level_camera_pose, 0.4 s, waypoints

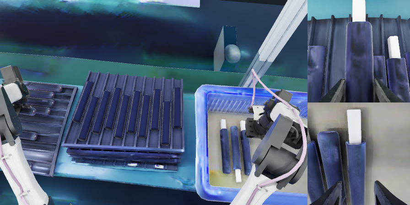R 397 930 342, -2 100 6, 100 2 -7, 37. L -567 936 454, -63 77 9, 14 0 99, 31. Camera 1051, 2 89 46, 100 -2 0
R599732335498600506600502493037 L358734364437577509514500599031

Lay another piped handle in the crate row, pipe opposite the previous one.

R600726337500600509600501494036 L359735363438578508515501599000
